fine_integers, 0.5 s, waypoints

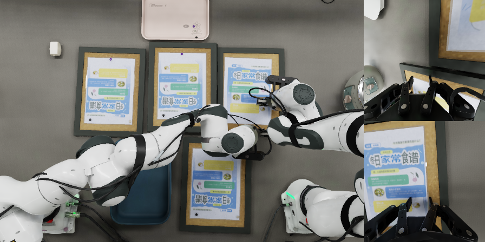R 395 -379 26, 6 3 -100, -10 -99 -4, 55. L 278 -329 44, 16 -47 -87, 6 88 -47, 50. Camera 209 -1 1267, 9 0 -100, 0 -100 0
39543,-37925,2615,-30996,1621,-883,5531,27798,-32877,4439,277,28849,-7242,5037

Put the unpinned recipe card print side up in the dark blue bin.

39677,-37896,2137,-31001,1637,-865,5483,27778,-32967,3615,178,28836,-7229,5037
